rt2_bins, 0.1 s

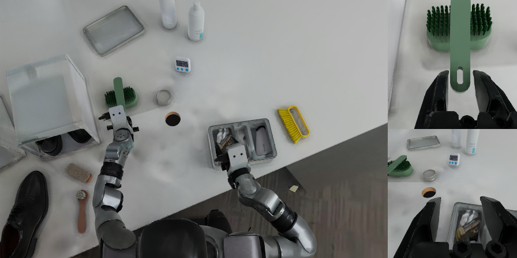R 290 -129 217, 90 27 -36, 28 -96 0, 44. L 436 209 69, 75 16 -65, 20 -98 -2, 26. Camera 34 -37 1066, 33 0 -94, -4 -100 -1

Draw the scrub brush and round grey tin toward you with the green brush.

0 128 128 128 128 128 128 118 123 128 128 128 129 125 255
